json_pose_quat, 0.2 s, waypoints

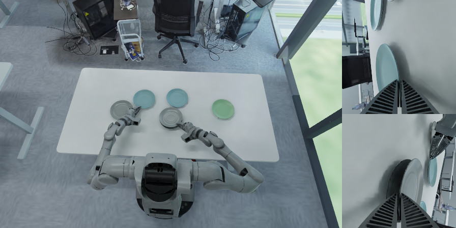R 449 -79 47, 55 59 -59, 40 43 81, 4. L 591 238 25, 81 -31 -50, -47 17 -87, 4. Camera -178 -42 1416, 46 1 -89, 5 -100 1
{"right": {"position": [0.449, -0.079, 0.047], "rotation": [0.167, 0.328, 0.828, 0.423], "gripper": 0.004}, "left": {"position": [0.591, 0.238, 0.025], "rotation": [0.283, -0.493, 0.711, -0.413], "gripper": 0.004}}

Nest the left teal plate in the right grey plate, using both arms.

{"right": {"position": [0.449, -0.075, 0.040], "rotation": [0.163, 0.326, 0.832, 0.419], "gripper": 0.017}, "left": {"position": [0.589, 0.236, 0.044], "rotation": [0.281, -0.494, 0.714, -0.408], "gripper": 0.000}}
